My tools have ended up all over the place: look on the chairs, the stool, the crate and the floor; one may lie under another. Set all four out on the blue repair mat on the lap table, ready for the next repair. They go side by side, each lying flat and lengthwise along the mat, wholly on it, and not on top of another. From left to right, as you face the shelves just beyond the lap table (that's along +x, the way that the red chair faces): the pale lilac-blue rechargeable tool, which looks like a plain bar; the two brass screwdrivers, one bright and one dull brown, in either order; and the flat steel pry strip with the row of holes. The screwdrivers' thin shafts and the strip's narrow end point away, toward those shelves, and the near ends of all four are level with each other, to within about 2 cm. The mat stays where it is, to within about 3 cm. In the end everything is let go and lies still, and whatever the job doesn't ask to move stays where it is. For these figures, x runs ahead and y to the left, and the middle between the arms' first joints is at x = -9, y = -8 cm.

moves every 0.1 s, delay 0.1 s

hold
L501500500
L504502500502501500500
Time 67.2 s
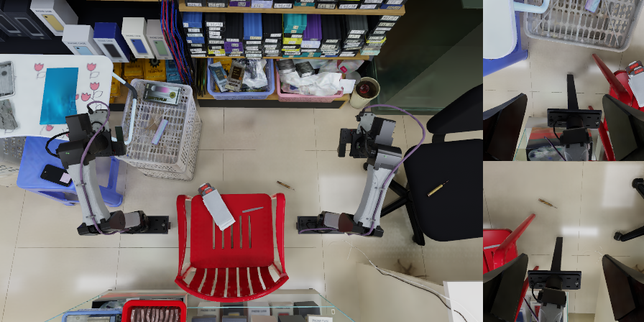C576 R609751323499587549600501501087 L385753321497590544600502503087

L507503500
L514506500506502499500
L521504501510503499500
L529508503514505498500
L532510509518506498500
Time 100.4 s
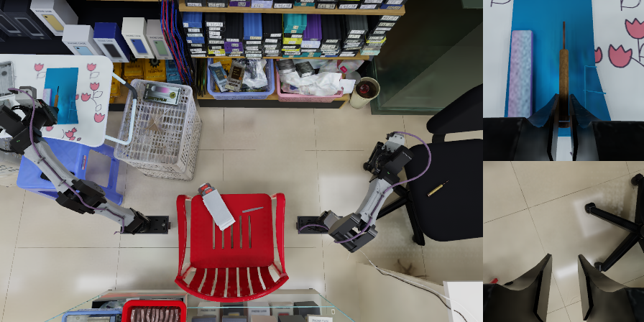C576 R655785325533569565592490463030 L325754361497548588600500503011

R572497465492526515500 L483501501501497503490
R574498468493523513500 L484503501501497502490
R575500469494521512500 L485504500500497501490
R576506470495519511500 L485504500500497501490
R576511470496518511500 L487504500500497501490
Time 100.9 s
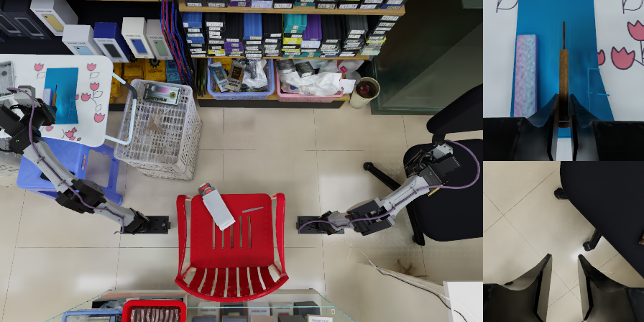C576 R689777312546575548576495435030 L323753362496547588600502503011

R574520469497517510500 L491501500
R572526469498516510500 L496498501
R563534470498514509500 L499497501
R557539472498512508500 L500498500
R542544478498509508500
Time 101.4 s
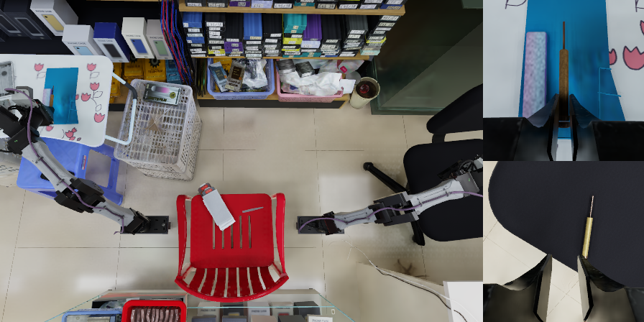C576 R720778300552576537562496421030 L320754362494547588600503506011

R533547483499507507500
R519545489499505507500
R513539494499504505500
R511532497500503503500
R510531497500503503500
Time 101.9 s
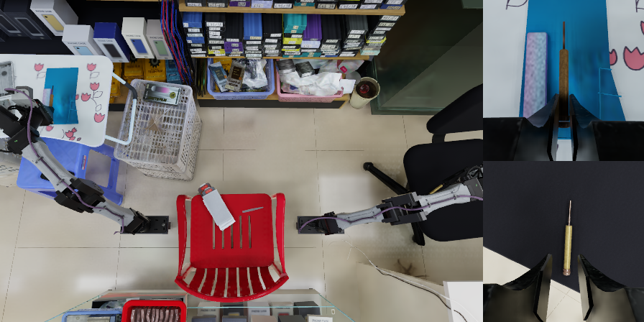C576 R727786295551579534558498418030 L320754362494547588600503506011

R509527497500503503500
R509523497500503503500
R509522497500503503500
R508522497500503503500
R507521497500503503500
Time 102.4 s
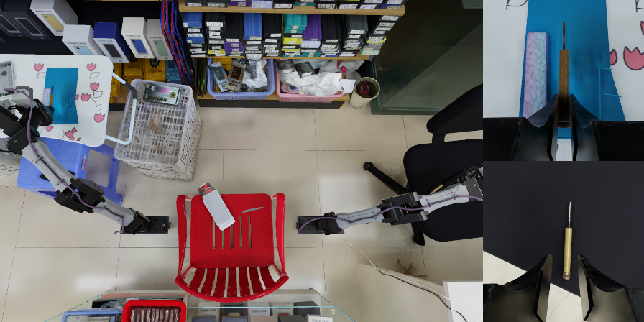C576 R728789296551579534557498418030 L320754362494547588600503506011

R505518496500502503500
R503510497
R501504499
hold
hold
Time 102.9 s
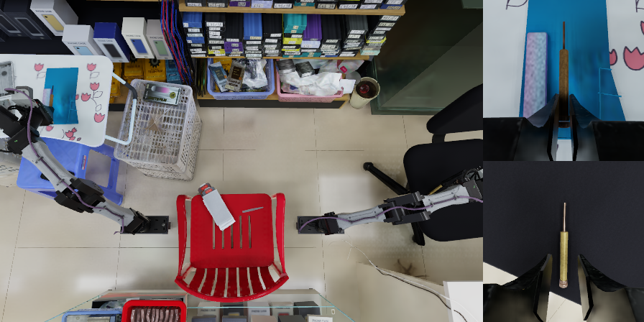C576 R730794294550580533555500417030 L320754362494547588600503506011

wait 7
R500502501 L501502500
R501504502 L500505500
R503511503 L501509500
R504517504500501500500 L501514499499501500490
R504523503 L502513498
R503526503 L501509499
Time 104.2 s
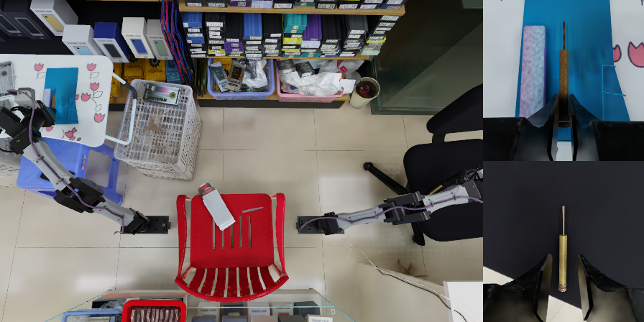C576 R731796295551580533555499417030 L320759362494548587600501506011

R503523502 L501505499
R503519502 L501500499502501503490
R503514502 L502499498502501503490
R502512502 L502499498
R501510502 L502500498
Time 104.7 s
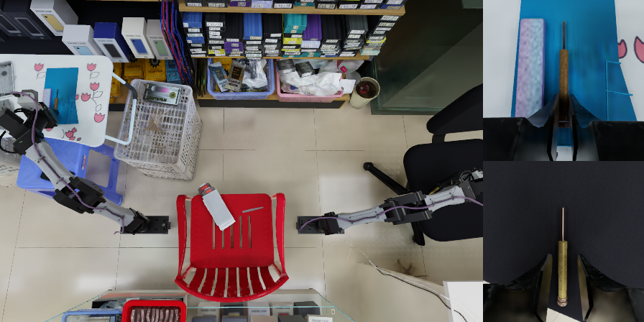C576 R731802295550580533555500416030 L320762362494548588600502506011

R500510502 L502500498
R500508502500501500495 L503500498500501501514
R500507502500501500495 L504500498500501501508
R499506501499500500472 L504500498500501501506
R499505501499500500474 L504500497
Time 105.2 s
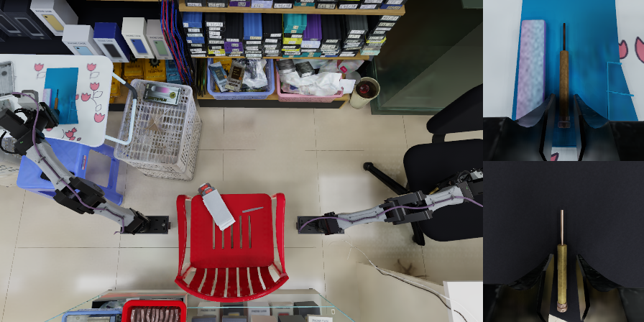C576 R732804295551579533554500416019 L320762362494547588600503506020

R498504501499500500489 L503500498
R498504501499500500491 L502500499
R497504501499500501491 L502500499
R496504500499500502491 L502500499
R495504499 L502497499
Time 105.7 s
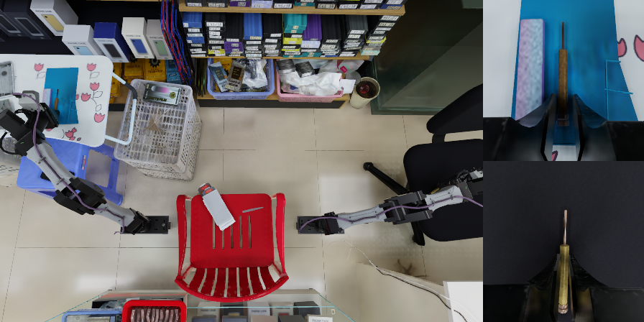C576 R733804296553578533554499416010 L320762362494547588600504505019

R495504499 L502495499
R495504499 L502489499
R495504499 L502484498
R495504499 L502478495
R495504499 L501475493
R495504499 L501478488
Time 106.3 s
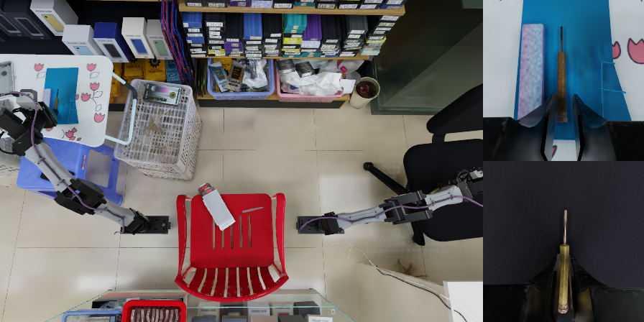C576 R733804296553578533554499416010 L321757361494547588600504505019

R495504499 L500480483
R495504499 L500484481
R495504499 L502484482
R495504499 L504484489
R495504499 L505485495
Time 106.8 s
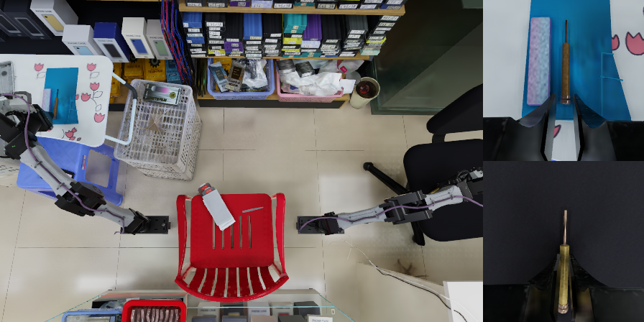C576 R733804296553578533554499416010 L320754356492549587600504507019

R495504499 L504487498
R495504499 L503489499
R495504499 L503489499
R495504499 L502491499
R495504499 L501495499
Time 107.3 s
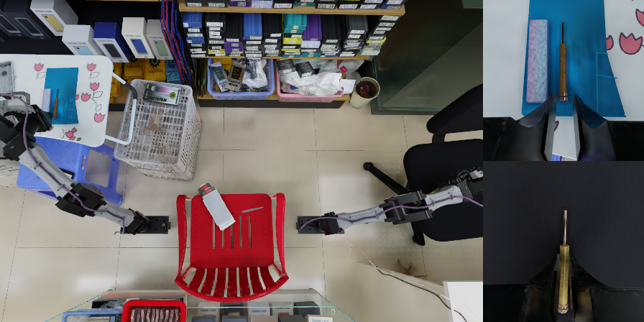C576 R733804296553578533554499416010 L321751355494548588600504505019

R495504499
R495504499
R495504499
R495504499
R495504499
R495504499499500502514
R495504499499500502510
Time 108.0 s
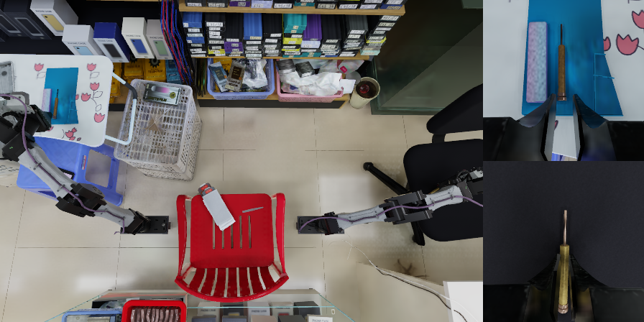C576 R733804296553578533554499416010 L321750355494547588600503505019

R495504499499500502508
R500497499
R500497499
R500497499
R500497499
R500497499
R500497499
R500497499
R500497499500500500481
R500497499500500500481
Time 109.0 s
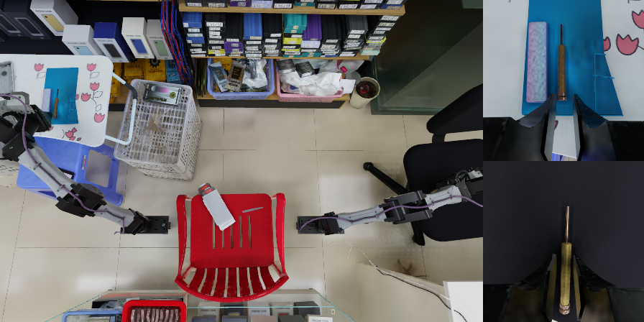C576 R732806296551579533554499416015 L321750355494547588600503505019

R500497499500500500490
R500497499500500500491
R500497499500500500491
R500497499
R500497499
R500497499
R501497499
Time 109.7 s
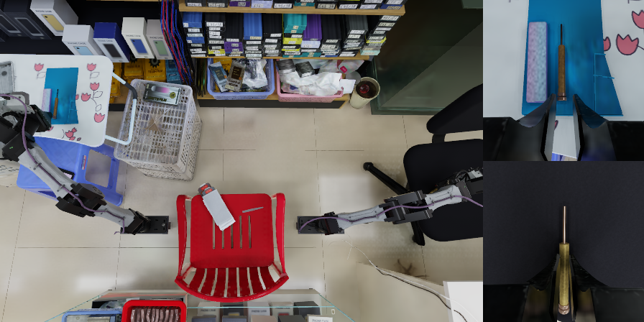C576 R731806296551580532554499416010 L321750355494547588600503505019

R501497500
R502498500
R502498500
R502498500
R502498501
R502498501
R502498501
R502498500
R502498500
R502498500
R502498501
R502498501
R502498501
R502498501
R502498501
R502498501
R502498501
R502498500
R502498500
hold
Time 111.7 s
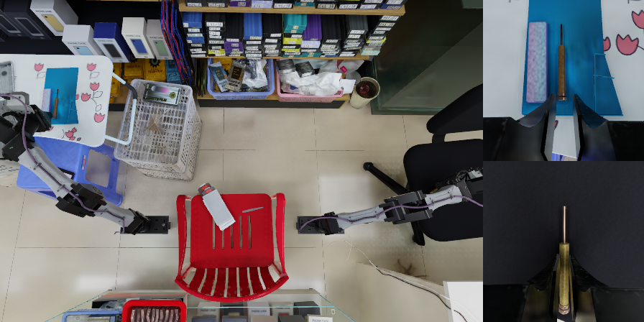C576 R731805296551580532554500416010 L321750355494547588600503505019

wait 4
R500498500 L501500501
R500493500 L506498502500500498500
R500488500 L511496503501500497500
R499476500 L523493506503502495500
R496470499 L534491508504503492500
R479468506500501505490 L551490512505505488500
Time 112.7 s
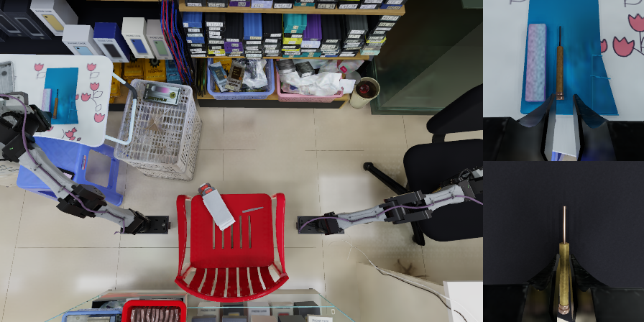C576 R733799296554577533554498416010 L323748354494546589600502506019

R463472514501502509490 L563490516506507485500
R439481524502503513490 L576490515507510481500
R424477533504504513490 L584489513508511478500
R412476535505506512490 L590490508508513476500
R409480533506507511490 L594490506508514474500
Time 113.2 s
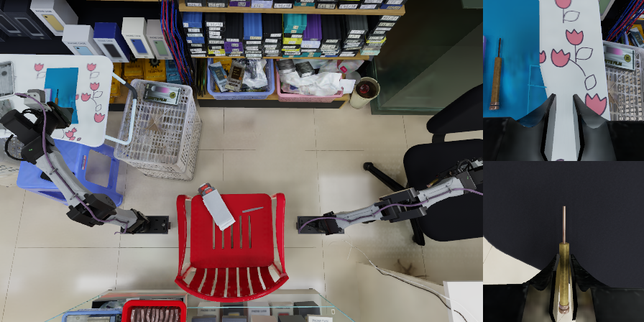C576 R720790306548580535554505416010 L348743357508539592599485498019

R410490527506509511490 L595494502506516472500
R411498523505509511490 L595497501504517471500
R414501521506509509490 L594505499500518470505
R416500521508509507490 L594510498498519470505
R418498522511508504490 L593517498495519470508
